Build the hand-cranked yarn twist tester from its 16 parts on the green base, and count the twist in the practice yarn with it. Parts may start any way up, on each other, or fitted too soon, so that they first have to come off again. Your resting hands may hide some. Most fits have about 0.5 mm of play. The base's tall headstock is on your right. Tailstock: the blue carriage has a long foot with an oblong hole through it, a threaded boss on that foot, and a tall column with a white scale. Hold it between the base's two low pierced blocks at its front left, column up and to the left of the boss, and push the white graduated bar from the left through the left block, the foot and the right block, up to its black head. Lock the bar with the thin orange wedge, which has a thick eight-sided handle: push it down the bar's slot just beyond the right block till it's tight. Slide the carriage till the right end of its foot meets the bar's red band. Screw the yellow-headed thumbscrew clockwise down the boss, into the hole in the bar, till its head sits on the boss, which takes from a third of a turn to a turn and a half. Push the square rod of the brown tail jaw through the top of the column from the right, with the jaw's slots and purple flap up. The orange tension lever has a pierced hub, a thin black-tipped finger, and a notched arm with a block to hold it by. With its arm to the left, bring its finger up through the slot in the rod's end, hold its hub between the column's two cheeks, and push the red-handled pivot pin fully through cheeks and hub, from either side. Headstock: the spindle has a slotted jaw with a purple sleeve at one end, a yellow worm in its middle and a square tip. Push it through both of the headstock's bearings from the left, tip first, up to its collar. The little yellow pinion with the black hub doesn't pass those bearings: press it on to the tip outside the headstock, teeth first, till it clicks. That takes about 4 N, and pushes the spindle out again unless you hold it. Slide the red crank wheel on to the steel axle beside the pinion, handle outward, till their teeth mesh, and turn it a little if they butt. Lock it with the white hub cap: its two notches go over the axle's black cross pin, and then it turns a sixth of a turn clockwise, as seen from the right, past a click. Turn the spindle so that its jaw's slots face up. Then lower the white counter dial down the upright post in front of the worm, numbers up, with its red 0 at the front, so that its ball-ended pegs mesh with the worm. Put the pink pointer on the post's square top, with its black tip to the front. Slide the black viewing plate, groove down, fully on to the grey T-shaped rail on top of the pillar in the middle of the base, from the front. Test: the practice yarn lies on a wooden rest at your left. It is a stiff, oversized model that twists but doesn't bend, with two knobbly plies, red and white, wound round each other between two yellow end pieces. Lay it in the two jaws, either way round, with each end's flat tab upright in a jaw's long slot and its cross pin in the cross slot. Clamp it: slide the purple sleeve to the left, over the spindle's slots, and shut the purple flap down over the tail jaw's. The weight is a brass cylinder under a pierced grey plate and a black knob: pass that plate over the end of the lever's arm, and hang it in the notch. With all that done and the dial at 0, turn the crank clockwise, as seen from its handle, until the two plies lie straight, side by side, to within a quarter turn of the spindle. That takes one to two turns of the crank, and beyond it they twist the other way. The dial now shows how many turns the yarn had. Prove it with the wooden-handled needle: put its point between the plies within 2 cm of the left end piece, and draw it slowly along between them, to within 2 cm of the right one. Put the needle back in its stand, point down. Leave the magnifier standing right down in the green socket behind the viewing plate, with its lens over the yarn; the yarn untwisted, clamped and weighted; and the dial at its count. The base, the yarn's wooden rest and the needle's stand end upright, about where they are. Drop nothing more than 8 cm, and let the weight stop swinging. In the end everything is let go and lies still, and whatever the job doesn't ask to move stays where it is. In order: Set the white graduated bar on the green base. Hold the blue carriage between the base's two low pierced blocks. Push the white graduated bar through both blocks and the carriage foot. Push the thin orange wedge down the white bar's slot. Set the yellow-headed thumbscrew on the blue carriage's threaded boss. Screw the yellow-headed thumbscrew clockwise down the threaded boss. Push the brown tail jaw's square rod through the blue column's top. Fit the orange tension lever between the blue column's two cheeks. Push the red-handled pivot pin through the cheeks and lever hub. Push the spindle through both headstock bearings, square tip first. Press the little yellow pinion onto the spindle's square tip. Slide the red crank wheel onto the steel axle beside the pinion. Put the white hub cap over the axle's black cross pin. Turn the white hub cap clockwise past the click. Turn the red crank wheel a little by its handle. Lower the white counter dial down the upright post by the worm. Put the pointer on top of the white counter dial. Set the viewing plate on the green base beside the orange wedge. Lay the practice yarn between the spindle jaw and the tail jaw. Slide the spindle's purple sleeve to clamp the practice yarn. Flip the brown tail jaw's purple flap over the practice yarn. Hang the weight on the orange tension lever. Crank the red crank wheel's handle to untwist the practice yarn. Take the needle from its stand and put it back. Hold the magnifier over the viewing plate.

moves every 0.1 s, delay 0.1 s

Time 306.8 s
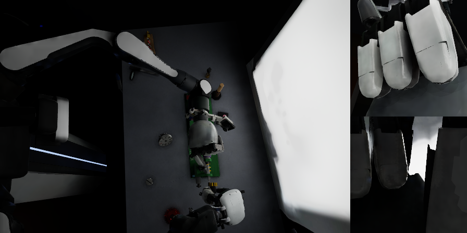C573 R531688244483575565402479499018 L527680270483583446485444418090

R496498524506497502490 L500501492
R495497524507497494490 L500500493
R492497523507496489490 L500500493
R485500520506495489490 L500500493
